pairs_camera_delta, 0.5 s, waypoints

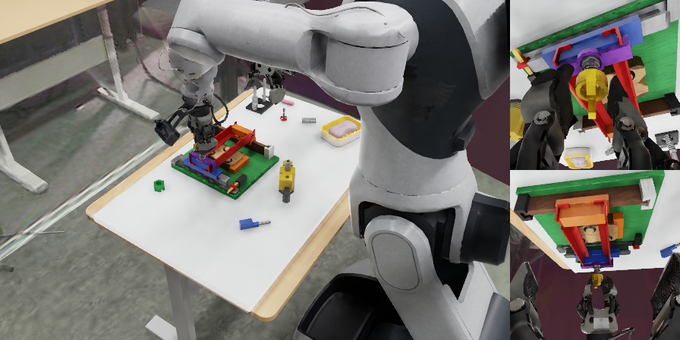R 16 -210 1377, -25 89 37, 73 43 -53, 108. L -142 -64 1277, -1 76 65, -56 -54 63, 28. Camera 883, 0 -77 -64

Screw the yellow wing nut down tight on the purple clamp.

R: grip=+1 | L: position x=+0 y=+5 z=+2 rotation rx=-0.2 ry=+0.0 rz=+0.0 grip=-28
